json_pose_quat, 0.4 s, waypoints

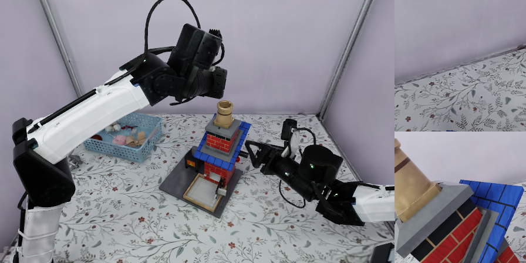R 288 -139 232, 84 53 -6, 43 -74 -52, 61. L 367 -18 397, 85 -36 -39, -39 -92 1, 19. Camera -184 17 678, 77 1 -64, 1 -100 -1
{"right": {"position": [0.288, -0.139, 0.232], "rotation": [0.360, -0.730, -0.007, -0.581], "gripper": 0.061}, "left": {"position": [0.367, -0.018, 0.397], "rotation": [0.113, 0.817, -0.164, 0.542], "gripper": 0.019}}

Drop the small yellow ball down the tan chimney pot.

{"right": {"rotation": [0.360, -0.729, -0.008, -0.582], "gripper": 0.062}, "left": {"position": [0.364, -0.048, 0.375], "rotation": [0.119, 0.798, -0.138, 0.574], "gripper": 0.007}}
